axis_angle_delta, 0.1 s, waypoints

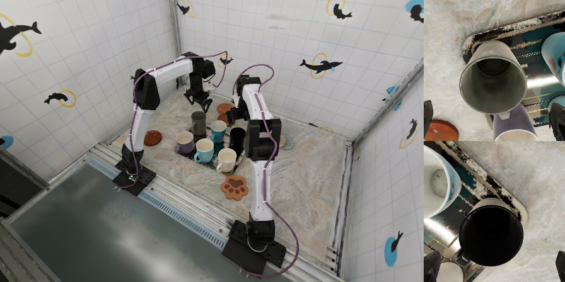R 403 -36 160, 18 12 -98, 69 -73 3, 96. L 398 195 171, 4 -2 -100, -24 -97 1, 96. Camera -249 -264 783, 58 34 -74, 51 -86 0

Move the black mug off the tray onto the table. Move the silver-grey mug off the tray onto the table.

right position: -1.2 -0.3 -0.8; rotation: -0.33 0.90 0.28 4.1
left position: -1.2 0.0 0.0; rotation: 0.29 0.87 -0.40 3.4
